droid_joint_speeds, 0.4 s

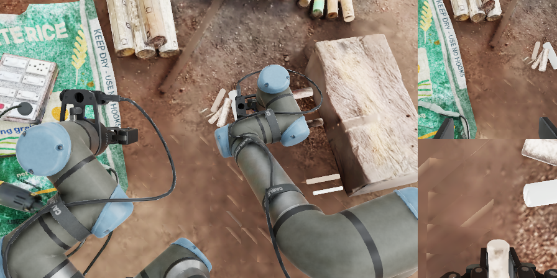R joints -67 -106 -111 -54 89 -75, 536 -127 86, 0 0 -100, 99 12 0, 23. L joints -46 -54 -111 -86 71 41, 374 250 423, 46 -3 -88, -2 -100 3, 87. Camera 72 -4 1212, 35 4 -94, 5 -100 -2

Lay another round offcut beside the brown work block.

[-0.41, -0.02, -0.15, 0.19, 0.00, -0.63, 1.00, 0.00, 0.00, 0.00, 0.00, 0.00, 0.00, 0.00]
